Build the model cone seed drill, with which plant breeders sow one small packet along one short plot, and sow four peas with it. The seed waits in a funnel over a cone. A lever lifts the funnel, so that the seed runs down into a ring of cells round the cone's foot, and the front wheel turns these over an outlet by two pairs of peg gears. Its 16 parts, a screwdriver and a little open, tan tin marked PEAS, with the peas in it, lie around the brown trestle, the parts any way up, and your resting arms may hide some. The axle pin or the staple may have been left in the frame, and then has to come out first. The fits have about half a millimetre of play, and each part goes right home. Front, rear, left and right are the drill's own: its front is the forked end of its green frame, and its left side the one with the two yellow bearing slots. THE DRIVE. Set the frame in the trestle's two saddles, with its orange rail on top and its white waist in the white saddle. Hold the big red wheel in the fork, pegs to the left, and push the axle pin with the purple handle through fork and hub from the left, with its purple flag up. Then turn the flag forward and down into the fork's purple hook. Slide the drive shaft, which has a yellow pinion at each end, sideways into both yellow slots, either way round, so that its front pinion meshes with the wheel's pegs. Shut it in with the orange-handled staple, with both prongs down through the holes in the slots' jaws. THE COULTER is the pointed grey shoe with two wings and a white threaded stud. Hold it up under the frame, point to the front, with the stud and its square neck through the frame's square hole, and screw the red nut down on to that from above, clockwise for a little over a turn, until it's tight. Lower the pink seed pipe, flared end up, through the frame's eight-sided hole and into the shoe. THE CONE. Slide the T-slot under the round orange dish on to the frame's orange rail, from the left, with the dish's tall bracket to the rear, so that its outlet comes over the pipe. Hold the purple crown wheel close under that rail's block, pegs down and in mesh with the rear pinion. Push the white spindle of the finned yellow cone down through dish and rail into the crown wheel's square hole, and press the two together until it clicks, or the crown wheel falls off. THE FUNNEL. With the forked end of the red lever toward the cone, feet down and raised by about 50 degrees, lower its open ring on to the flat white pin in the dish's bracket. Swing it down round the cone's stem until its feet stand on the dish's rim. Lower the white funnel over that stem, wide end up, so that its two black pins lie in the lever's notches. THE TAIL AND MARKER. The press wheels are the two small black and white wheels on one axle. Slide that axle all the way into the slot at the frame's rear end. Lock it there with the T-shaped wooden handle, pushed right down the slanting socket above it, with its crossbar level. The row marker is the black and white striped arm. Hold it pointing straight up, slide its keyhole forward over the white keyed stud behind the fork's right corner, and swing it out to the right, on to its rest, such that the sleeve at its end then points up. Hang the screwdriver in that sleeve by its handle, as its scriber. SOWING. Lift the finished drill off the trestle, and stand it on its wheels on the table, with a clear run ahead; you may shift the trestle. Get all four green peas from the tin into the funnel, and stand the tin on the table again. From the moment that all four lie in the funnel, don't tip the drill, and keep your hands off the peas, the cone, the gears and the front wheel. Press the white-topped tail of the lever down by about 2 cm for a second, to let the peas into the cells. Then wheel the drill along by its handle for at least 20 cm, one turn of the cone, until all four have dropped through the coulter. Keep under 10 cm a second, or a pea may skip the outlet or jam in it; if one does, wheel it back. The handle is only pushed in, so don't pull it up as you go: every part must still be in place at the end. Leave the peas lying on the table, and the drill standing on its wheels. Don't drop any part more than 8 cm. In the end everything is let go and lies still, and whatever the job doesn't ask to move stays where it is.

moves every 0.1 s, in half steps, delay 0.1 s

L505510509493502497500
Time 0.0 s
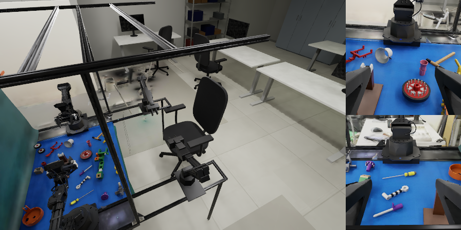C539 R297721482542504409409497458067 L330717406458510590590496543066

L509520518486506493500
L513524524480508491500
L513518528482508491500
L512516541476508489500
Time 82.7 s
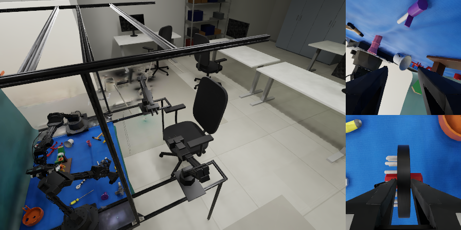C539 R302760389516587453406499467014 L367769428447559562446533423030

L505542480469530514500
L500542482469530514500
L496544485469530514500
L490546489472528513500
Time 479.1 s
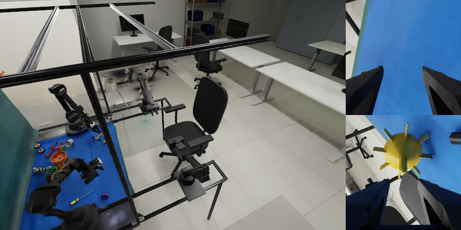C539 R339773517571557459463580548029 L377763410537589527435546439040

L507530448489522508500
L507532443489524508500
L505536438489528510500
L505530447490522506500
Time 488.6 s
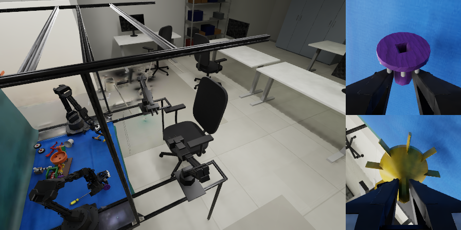C539 R350777512569562463458576549009 L384784402529594519421535450018

R565444489501494494492 L493486563513476495490
R573438486500494491492 L493484567515474496490
R556452489499496493492 L492488549510482498490
R552448489500496496492 L492488549510482498490
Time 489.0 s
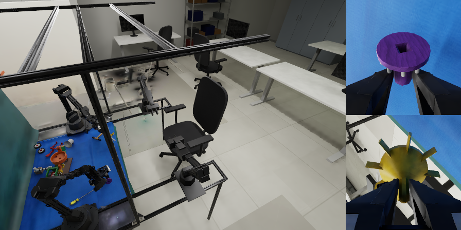C539 R359769510572560465459577549009 L383782412528591530429541442018

R557442487500496496492 L491486556512478497490
R568430483499494493492 L489482566515474496490
R551446486498496495492 L490486549512482497490
R545446484 L489484548511482496490
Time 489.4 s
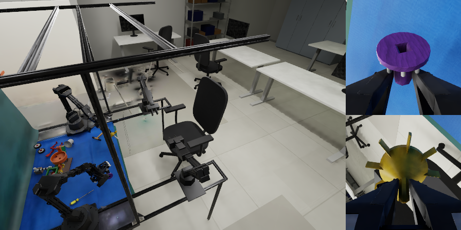C539 R367761508573559467460577549009 L382780420526589539438546437018

R549436481499498497492 L485482555513478495490
R558426476500496496492 L484480563516474494490
R542444482 L487482547512482497490
R536444479 L487482547511482496490
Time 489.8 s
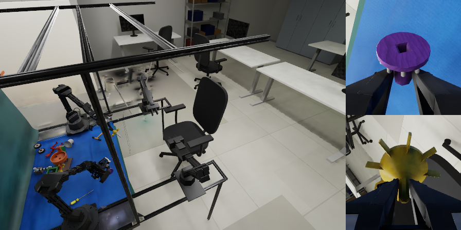C539 R375751505575559469459578548009 L380778429522585548447552433018

R537434473501500498492 L484480552511478494490
R542420467 L480478561516474494490
R531442477 L483482545512482497490
R527438475498500499492 L483480545511482496490
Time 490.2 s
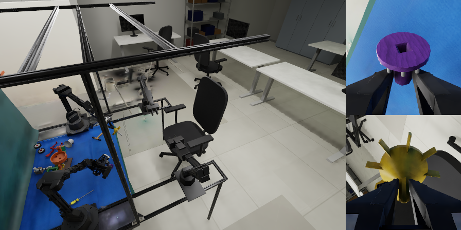C539 R380743502574559469460577550009 L378776436519582554456556430018

R525428470 L479476550513478495490
R526412464501500498492 L476472560516476494490
R519434474 L480478543512482497490
R514432471500502500492 L480476543513482495490
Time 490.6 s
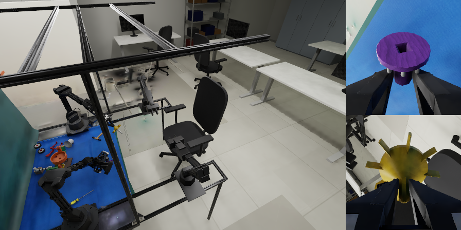C539 R383733497574560470459576551009 L376774443515578560466561429018

R513426468 L477474549513478495490
R510412460499504502492 L474470556516474494490
R506434468 L478474543514482498490
R499432469497504501492 L479474541514484498490
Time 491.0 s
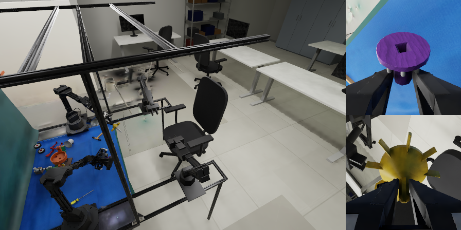C539 R384723492572562469458574552009 L372772450510574566478566429018

R493426463499504502492 L474474545515480496490
R487412456499506502492 L471468553518476495490
R490432464 L477472540514482498490
R484434468499506502492 L475470539512482497490
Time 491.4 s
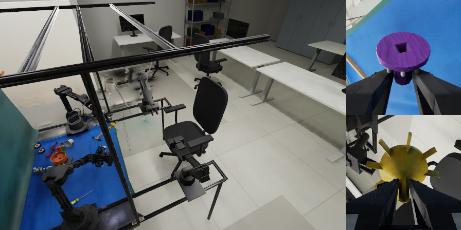C539 R382712485569564468458573554009 L369770457504569572489572431018

R479432466500506504492 L471470542513478495490
R469422457500508504492 L468466549516476494490
R475438464499508502492 L473470538514480498490
R468442465500510504492 L474468536513478495490
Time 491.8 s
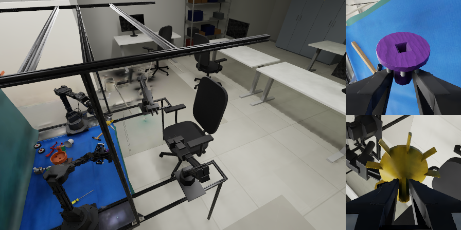C539 R377703479565567466458570557009 L365767463498564576498576436018

R462440464502510505492 L471468537514476493490
R453434460501512507492 L467464542515472492490
R462446464500510504492 L473470534513480495490
R456454466502510505492 L471468533514480493490
